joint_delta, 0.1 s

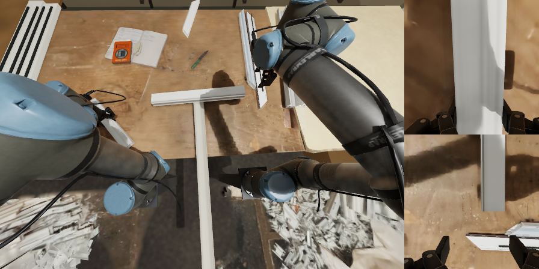R joints -73 -86 -104 -82 89 -73, 472 -300 231, 0 1 -100, 100 0 0, 82. L joints -45 -98 -130 -44 91 5, 389 507 0, 0 0 -100, 63 -77 0, 57. Camera 70 6 737, 28 -5 -96, -7 -100 3

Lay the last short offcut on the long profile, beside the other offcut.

R500500500500500500501 L500529515455500500459
